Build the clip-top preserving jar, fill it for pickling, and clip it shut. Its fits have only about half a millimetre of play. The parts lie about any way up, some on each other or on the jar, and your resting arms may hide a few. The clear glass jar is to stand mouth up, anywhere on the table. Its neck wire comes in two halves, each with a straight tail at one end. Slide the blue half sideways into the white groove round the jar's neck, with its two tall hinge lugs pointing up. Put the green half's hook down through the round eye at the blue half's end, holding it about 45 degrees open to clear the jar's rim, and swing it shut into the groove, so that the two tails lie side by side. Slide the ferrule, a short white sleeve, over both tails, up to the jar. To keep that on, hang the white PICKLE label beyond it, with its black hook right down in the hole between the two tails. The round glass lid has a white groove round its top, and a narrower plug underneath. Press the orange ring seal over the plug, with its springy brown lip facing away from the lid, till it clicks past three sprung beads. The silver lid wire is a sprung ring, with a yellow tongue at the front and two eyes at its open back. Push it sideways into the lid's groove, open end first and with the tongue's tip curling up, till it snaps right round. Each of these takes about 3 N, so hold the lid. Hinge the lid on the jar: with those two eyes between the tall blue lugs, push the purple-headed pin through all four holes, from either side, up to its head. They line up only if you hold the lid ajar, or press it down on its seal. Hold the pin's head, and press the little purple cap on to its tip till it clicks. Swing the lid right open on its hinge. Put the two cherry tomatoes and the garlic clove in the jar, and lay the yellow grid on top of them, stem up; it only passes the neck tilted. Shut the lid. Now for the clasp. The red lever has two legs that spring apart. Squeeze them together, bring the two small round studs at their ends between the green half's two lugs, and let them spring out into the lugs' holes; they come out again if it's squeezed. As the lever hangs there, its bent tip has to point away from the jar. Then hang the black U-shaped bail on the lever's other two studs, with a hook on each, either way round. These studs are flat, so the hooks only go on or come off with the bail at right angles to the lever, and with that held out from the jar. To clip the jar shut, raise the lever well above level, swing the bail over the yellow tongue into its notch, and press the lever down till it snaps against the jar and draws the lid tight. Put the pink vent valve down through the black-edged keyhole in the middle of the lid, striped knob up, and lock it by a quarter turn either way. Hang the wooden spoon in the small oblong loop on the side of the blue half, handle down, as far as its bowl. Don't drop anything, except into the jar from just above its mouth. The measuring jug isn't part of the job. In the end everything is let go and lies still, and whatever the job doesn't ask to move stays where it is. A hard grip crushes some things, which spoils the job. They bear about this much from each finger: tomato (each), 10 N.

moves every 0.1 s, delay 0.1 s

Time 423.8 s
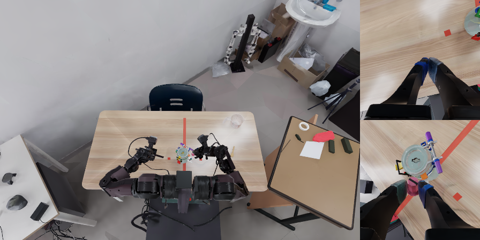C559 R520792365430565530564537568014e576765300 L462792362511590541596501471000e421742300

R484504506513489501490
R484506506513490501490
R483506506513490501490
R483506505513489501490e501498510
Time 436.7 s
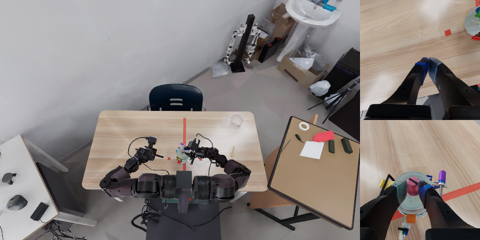C559 R506802370416545530534501594014e581756317 L462792362511591541596501472000e421743300

R499507498
R499508497
R500510496
R500511496
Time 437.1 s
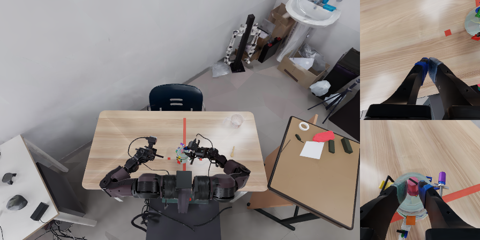C559 R506803370415543530534500594014e581756317 L462792362511591541596501472000e421743300

R500500500500500500490
R500500500
hold
R500503499
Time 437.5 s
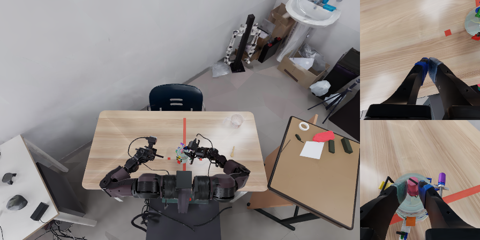C559 R506802371414542531534501594014e580756317 L462792362511591541596501472000e421743300

R501503499
R501503499
R501503499
R501503499
R501502499
R501502499
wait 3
R500501499500500501490
R501501498501501502490
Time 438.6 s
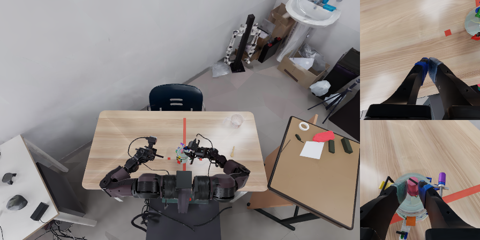C559 R506803371415542531534500594014e580756316 L462792362511591541596501472000e421743300

R502501498501502503490
R502501497500502503490
R502501497500502503490
R503502497500502503490
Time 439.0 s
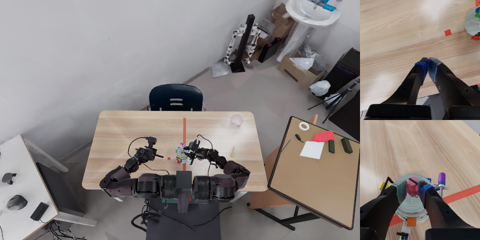C559 R506803371414538534536500593014e581757316 L462792362511591541596501472000e421743300

R503503497
R503503498
R503504499
R502503499
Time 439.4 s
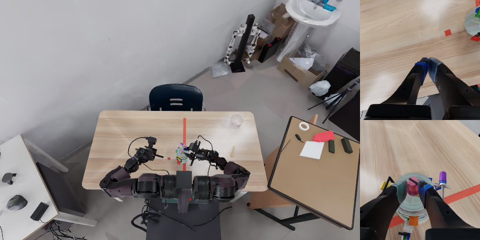C559 R506803370414537534537500593014e581757315 L462792362511591541596501472000e421743300

R501502499
R501503499
R501503499
R501502499
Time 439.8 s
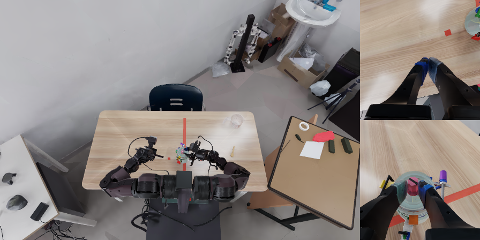C559 R506803370414537534537500593014e581757315 L462792362511591541596501472000e421743300

R501502499
R501502499
R501502499
R501502499
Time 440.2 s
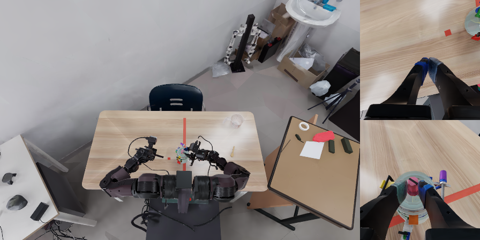C559 R506803370414537535537500593014e581757315 L462792362511591541596501472000e421743300

R501502499
hold
hold
hold
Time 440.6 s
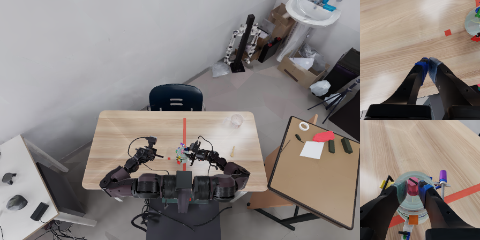C559 R506804370414537535537501593014e580757315 L462792362511591541596501472000e421743300

hold
hold
hold
hold
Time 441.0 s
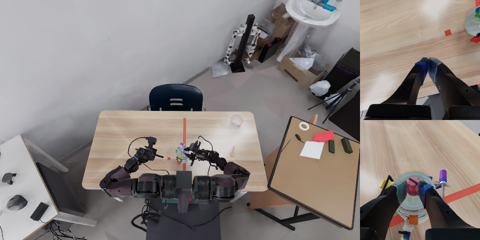C559 R506804370414537535537501593014e580757315 L462792362511591541596501472000e421743300

hold
R500500500
R500500500
R500502501
R500503501
R500504500
R500500500500500500490
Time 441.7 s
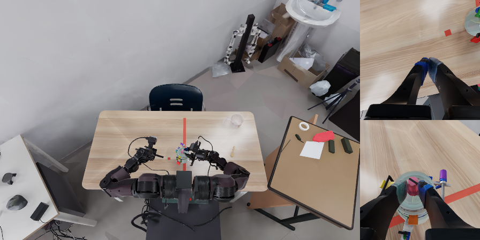C559 R506804370413536534537501593014e580758315 L462792362511591541596501472000e421743300

hold
R500499500
R500498500
R500497500
R500497501
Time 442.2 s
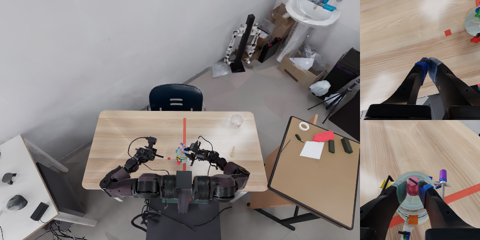C559 R506804370413536535538501593014e580758315 L462792362511591541596501472000e421743300

R500496501
R500495502
R500494502
R500494502
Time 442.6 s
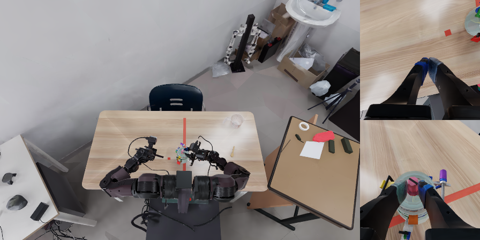C559 R506804370414537535538501593014e581757315 L462792362511591541596501472000e421743300

R500493503
R499493503
R499493503
R499494503
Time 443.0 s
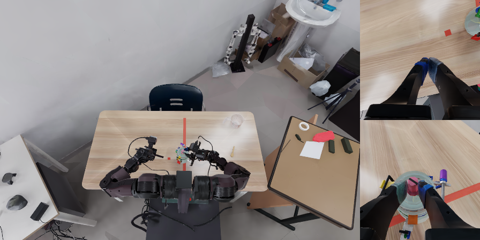C559 R506804370414538534538502593014e581757315 L462792362511591541596501472000e421743300

R499494503
R500493503
R499494503
R499495503
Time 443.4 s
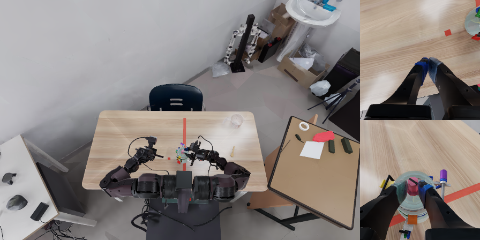C559 R507804370414538534537501593014e581757315 L462792362511591541596501472000e421743300

R498494503
R499495503
R499496502
R499496501
R499497501
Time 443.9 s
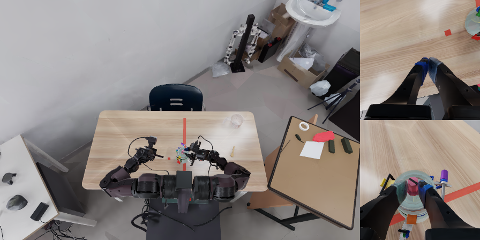C559 R507804369414538534537502593014e581757315 L462792362511591541596501472000e421743300

R499498501
R500499502
R500499502502499501490
R500499501503497502490
R500501501503498501490
R499504501
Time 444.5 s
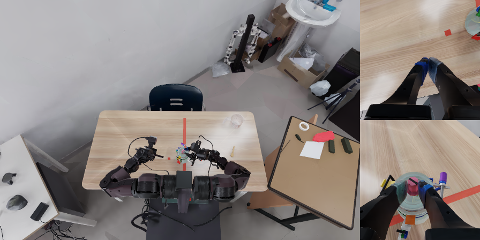C559 R507802370412535532535500594014e581757315 L462792362511591541596501472000e421743300

R499506501
R499507500
R500508500
R500508499
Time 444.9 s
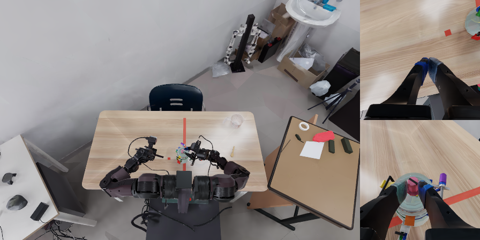C559 R507803370412533533535500594014e580757315 L462792362511591541596501472000e421743300

R500508499
R500500500500500500490
hold
hold
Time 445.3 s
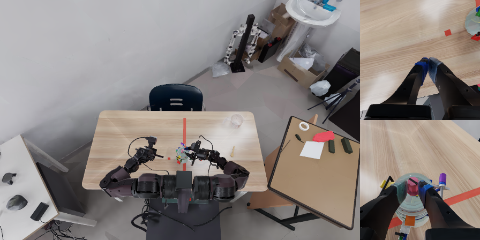C559 R507803370411532533535500594014e580758315 L462792362511591541596501472000e421743300

R500502499
R500503499
R500502499
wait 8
R501501500500500500508
R501501499
hold
R501500498
R501501498
R501503498
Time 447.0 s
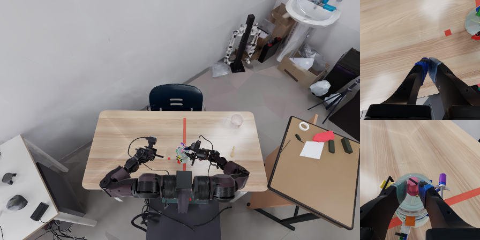C559 R507802370411532533535500594014e580758315 L462792362511591541596501472000e421743300

R501503499
R501502499
R501502499
R501502499
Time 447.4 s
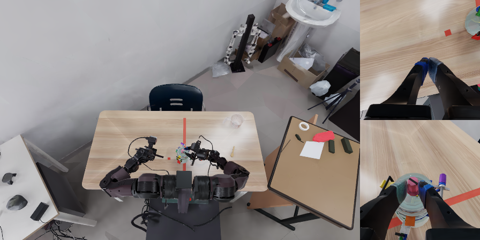C559 R507802370411532533535499594014e580758315 L462792362511591541596501472000e421743300

R501502499
R501502499
R501502499
R501502499
R500502499
hold
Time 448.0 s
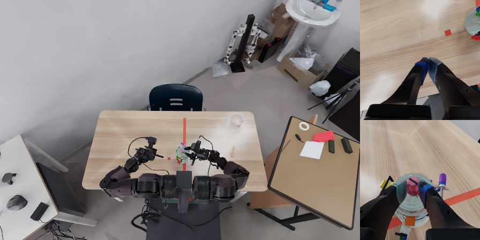C559 R507803370411532533535500594014e580758315 L462792362511591541596501472000e421743300

hold
R499497500
R499497500
R499498500
R499498501
R499498501
R500498500
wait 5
R500501501
R499502501
R498502501
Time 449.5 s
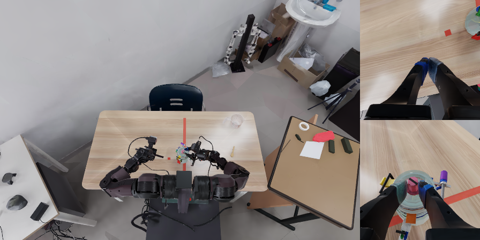C559 R507804370412533533535500594014e580758315 L462792362511591541596501472000e421743300

R499504501
R498504501
R498504501
R499503501
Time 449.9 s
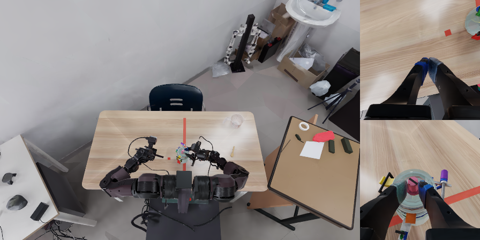C559 R507805370411533533535500594014e579758315 L462792362511591541596501472000e421743300

R499502501
hold
hold
hold
hold
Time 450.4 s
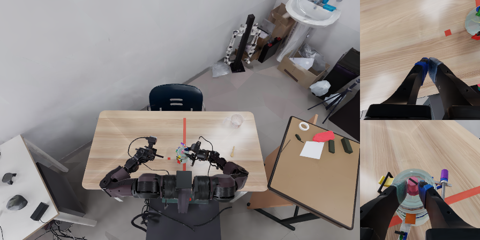C559 R507805370411532533535500594014e579758315 L462792362511591541596501472000e421743300

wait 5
R500501500
R500502500
R500502499500507500500
R501502499500514499500
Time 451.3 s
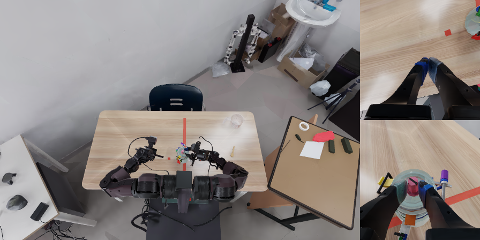C559 R506805371412532536538499593014e579759314 L462792362511591541596501472000e421743300

R501501499499518500500
R502501498499518500500
R502501497499517500500
R502502497498517500500
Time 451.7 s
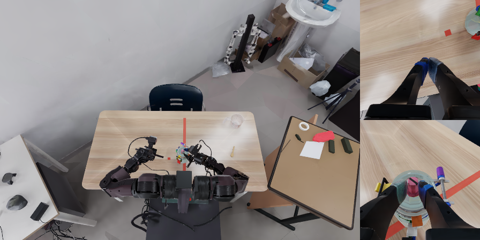C559 R506805371424532557559498581014e579761308 L462792362511591541596501472000e421743300

R501501498498518501500
R501501498498518501500
R501501498498518501500
R501501498499518501500
